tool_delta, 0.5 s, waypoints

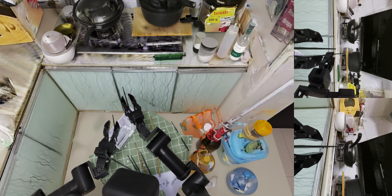R -128 934 526, -44 -5 89, 90 -1 44, 5. L -187 923 360, 12 2 99, 99 -2 -12, 4. Camera 1312, 0 87 48, 100 1 0

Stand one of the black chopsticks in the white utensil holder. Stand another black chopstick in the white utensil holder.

R399499483500499500495 L500500500500500500496
